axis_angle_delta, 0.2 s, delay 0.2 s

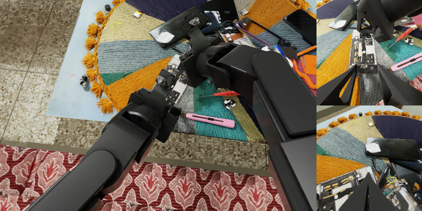R 618 -133 22, 54 48 -69, 66 -75 0, 0. L 504 -91 21, 67 -37 -65, -50 -86 -3, 48. Camera 331 -86 452, 35 2 -94, 3 -100 -1

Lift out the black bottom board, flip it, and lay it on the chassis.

right position: -0.2 0.0 -0.2; rotation: -0.31 0.95 0.04 0.7
left position: -0.5 0.4 1.7; gripper: 4.5
